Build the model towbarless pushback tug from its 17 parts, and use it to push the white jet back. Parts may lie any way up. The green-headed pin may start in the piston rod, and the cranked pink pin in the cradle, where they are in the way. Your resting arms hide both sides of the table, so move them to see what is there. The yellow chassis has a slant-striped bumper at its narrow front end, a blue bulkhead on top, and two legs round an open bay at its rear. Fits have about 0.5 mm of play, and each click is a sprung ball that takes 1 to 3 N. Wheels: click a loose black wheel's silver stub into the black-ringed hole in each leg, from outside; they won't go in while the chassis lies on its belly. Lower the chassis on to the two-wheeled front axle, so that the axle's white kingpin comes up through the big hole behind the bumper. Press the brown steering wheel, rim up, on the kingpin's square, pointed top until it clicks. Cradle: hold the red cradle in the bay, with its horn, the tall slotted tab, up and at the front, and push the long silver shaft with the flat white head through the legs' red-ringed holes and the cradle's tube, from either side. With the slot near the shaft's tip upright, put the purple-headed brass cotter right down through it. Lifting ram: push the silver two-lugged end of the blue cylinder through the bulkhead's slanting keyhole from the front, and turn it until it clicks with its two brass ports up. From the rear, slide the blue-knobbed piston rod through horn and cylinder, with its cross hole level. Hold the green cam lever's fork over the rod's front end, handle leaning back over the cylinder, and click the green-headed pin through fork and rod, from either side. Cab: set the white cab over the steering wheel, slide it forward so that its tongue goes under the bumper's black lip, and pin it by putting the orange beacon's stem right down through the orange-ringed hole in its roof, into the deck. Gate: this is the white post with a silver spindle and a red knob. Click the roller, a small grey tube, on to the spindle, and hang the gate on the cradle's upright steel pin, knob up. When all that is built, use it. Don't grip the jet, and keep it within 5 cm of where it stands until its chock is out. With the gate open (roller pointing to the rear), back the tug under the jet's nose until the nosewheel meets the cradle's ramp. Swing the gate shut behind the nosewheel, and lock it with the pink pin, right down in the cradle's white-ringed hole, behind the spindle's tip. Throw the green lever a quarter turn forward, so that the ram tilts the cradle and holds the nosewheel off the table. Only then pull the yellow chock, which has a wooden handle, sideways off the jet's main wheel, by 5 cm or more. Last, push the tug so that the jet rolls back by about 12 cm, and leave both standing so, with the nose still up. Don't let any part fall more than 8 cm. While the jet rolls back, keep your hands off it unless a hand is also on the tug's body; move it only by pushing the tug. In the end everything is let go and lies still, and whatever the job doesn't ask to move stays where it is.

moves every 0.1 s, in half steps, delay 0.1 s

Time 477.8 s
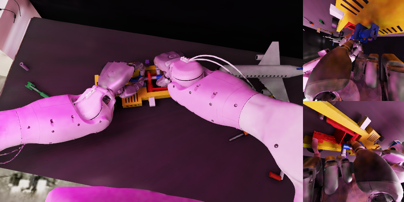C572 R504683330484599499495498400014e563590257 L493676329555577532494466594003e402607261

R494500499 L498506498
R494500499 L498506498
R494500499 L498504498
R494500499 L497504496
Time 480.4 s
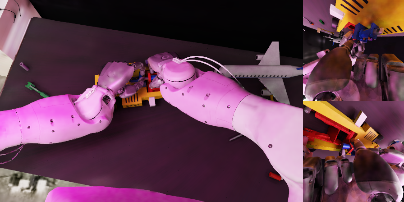C572 R500683330484599499495498400036e561590257 L494676329555577532494466594003e402607261

L498506498
R502490500 L497506496
R504478501 L497504496
R507464503 L498504498
R506456501 L498506498
R506464501 L498506498
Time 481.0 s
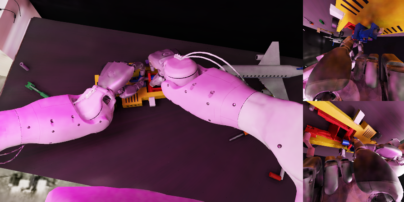C572 R501676330484599499495498400036e563587257 L493676329555577532494466594003e402607261

R506476501 L498506498
R502490500 L498506498
L498506498
L498506498
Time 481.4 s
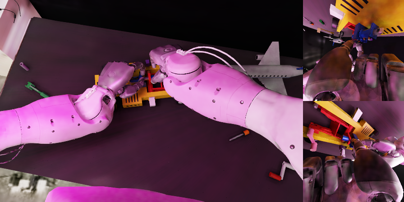C572 R501673330484599499495498400036e565584256 L493676329555577532494466594003e402607261

L498506498
L498504498
L498504498
L498504498
L498506498
R518484497502498498500 L498486498498500500505
R536470494501496496500 L498466498498500500505
R571476486503490493500 L454464502498504511511
R595486476505486491500 L411476501495506521510
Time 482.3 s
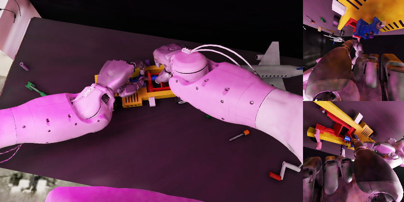C572 R509669328487599499499499400036e571580254 L490672328553580529497468595010e397603259

R604500466505486491500 L385492501496508525511
R599512461505484491500 L378504500494510527507
R593524452503484491500 L374510501494508527509
R588530447501484492500 L376510500494508527507
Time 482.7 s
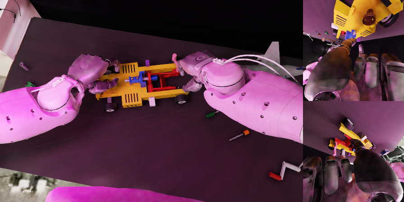C572 R530672319494600501511502401036e583575247 L465672327538590522509472596022e386594252

R582538442501484494500 L376514498494510527508
R575544439501484494500 L378516500494510527505
R563554441499486494500 L380520500494510527507
R555560442499488496500 L380520498494510527506
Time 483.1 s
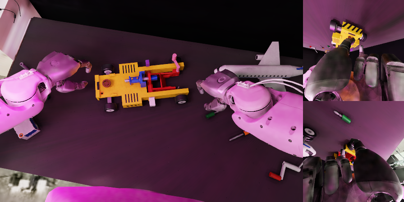C572 R546681306499600501523501403036e591576240 L439676327520597516522480595031e379589245

R535552458500492498500 L378522498494508527508
R518540477500494498500 L380524498494508527506
R509522490 L382526497494510527500
R502506498 L382528497494510525500
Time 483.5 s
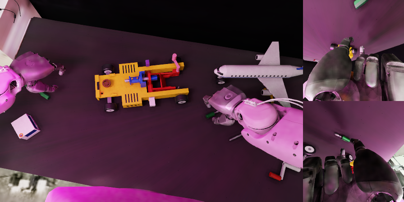C572 R551690300500600500527500404036e594579239 L413682326501599511532489594037e376588241

L386532499494508525500
L392534498494508525500
L423530499495508519500
L451524498496506511500
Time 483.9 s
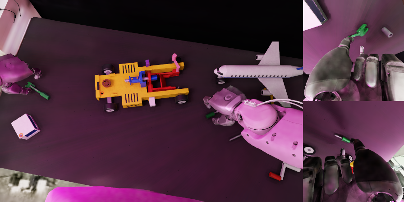C572 R551690300500600500527500404036e594579239 L391689326484599507539499592037e377589242

L480514499
L496504499
hold
hold
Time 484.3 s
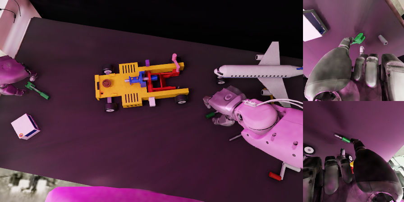C572 R551690300500600500528500404036e593580239 L388691325483598506540501592037e378590244

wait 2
R498510500 L499510504502500502500
R498518498 L497520507
R496528499498500502492 L497532505500502502496
R496534499498500502492 L497538505
R497528496500500500493 L498528502
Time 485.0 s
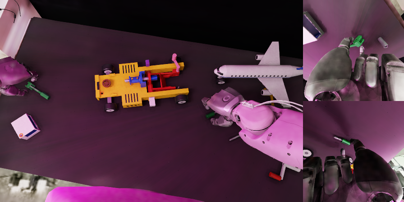C572 R550696300499600500528500404030e592583240 L387696327481598508541501591036e380593246

R498516498 L500518500
R498510500500500500487 L502510500500500500486
R498508500500500500489 L504504497500500500486
R498506498500500500482 L502500500500500500475
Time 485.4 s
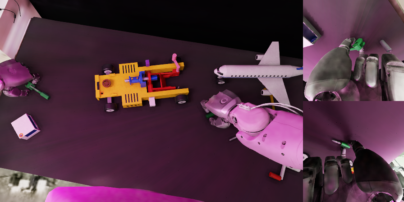C572 R550698300500600500528500404014e591585241 L388699327482598507541501591020e382595248

R500502500500500500487 L500500500500500500481
R500500500500500500491 L500500500500500500484
R500500500500500500491 L500500500500500500485
R500500498500500500491 L500500500500500500485
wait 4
R480490491500490500491 L520486488498494490490
R461478482498478502491 L541472479495486481490
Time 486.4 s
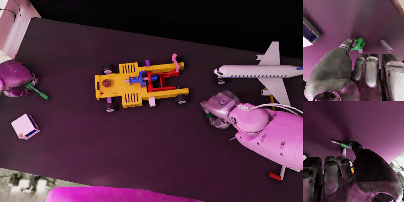C572 R548698299499600500531501405011e590584242 L390698325484599506540500592018e380593246

R430474469498460502491 L567460464488476467490
R408476459498448502491 L593456452483468456490
R399480456498444502491 L597458449476466455490
R399484456500444502491 L599462447472468456490
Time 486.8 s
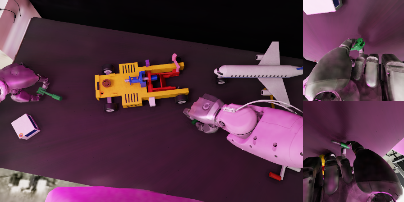C572 R530693291498600498562500421011e585581246 L409689316514599493519504598018e375590239

R399490454500444502491 L599466447468468457490
R397494452498444500491 L597470447466468457490
R397498452500444500491 L597474447463470460490
R397502452500444500491 L597478447461472462490
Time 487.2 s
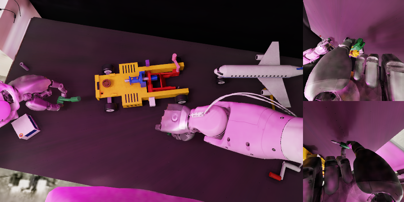C572 R508691281498600498589501454011e573581253 L431682305548584477500527596018e373589235

R403508455500450500491 L597482449460474464490
R410512458502454500491 L595484450456476465490
R438522472502468500491 L593488450456478465490
R467532483500484500491 L589494451456478467490
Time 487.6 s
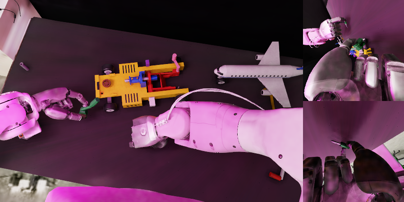C572 R490695272499600498599501485011e561585257 L454677293576554465494560580018e374591237

R487524492500494498491e502536498 L567502462466484477490
R495512497e515528495 L545508476477492486490
R500504500 L521506490489496494490
L506502497
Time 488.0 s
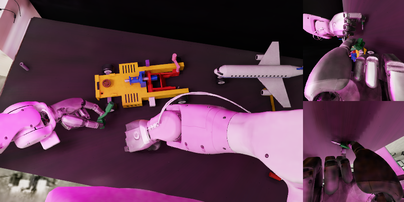C572 R489697272500600498599500487011e560589257 L461678289583541463496571570018e376593239

hold
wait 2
R502500500500500500526
R502500500500500500526
R500500500500500500518
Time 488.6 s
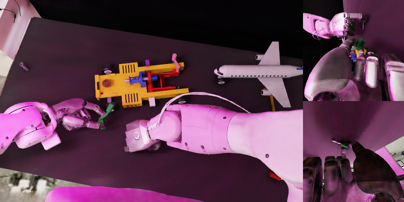C572 R489697272500600498599500487030e560589257 L461678289583542463496571570018e376593239

hold
hold
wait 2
R500490500
R500478500
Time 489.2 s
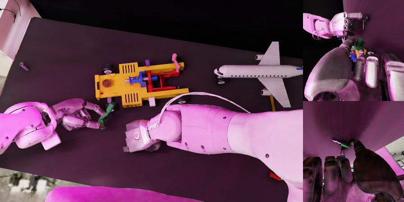C572 R489696271500600498599500487032e560588257 L461678289583542463496572570018e376593239

R500464502
R500454502
R500464502e521482494
R500476502e517494495
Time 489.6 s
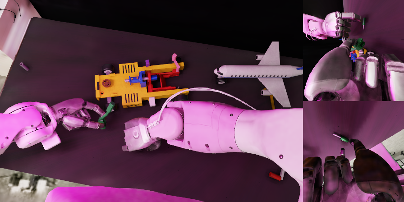C572 R489689272500600498599500487032e562583257 L461678289583542463496572570018e376593239

R500490500
hold
hold
hold
